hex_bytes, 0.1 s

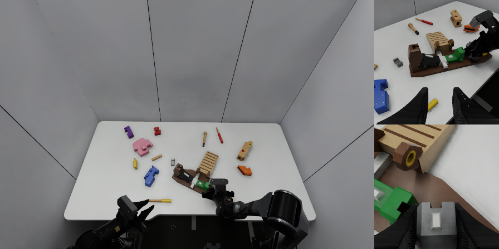R 159 925 359, -4 71 70, 100 1 4, 30. L -126 755 224, 62 44 65, 72 -1 -69, 22. Camera 970, 2 77 63, 100 -2 0

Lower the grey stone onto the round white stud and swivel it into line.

7F77FD805800800800FFF800800800800800800CB1
